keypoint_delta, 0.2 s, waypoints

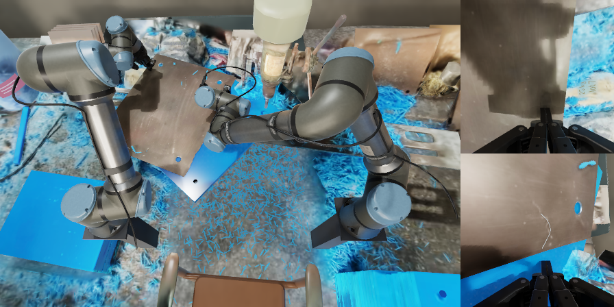R -30 968 763, 24 78 59, 29 -63 72, 1. L -423 965 966, 9 97 23, -93 0 37, 1. Camera 1005, -2 89 45, 100 2 0

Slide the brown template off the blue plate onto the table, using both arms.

R496500501502496504499502497 L500505499504500497496500500
